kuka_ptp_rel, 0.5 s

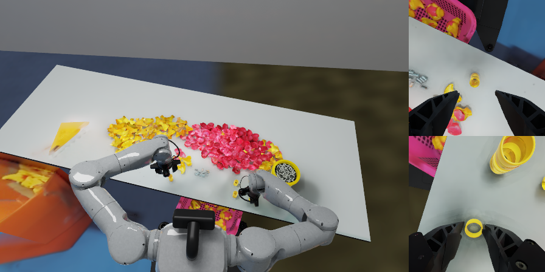R joints -26 -21 -4 -108 -3 28 61, 330 -290 18, 0 0 -100, 99 17 0, 32. L joints -13 -42 24 -103 2 -22 -73, 397 172 152, 0 0 -100, -25 97 0, 49. Camera -116 -28 1301, 55 1 -84, 6 -100 2

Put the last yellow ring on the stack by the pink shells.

R: PTP_REL {A1 1.73, A2 0.83, A3 0.83, A4 -1.33, A5 0.30, A6 0.40, A7 2.73}
R: GRIP(16.3)
L: GRIP(50.5)
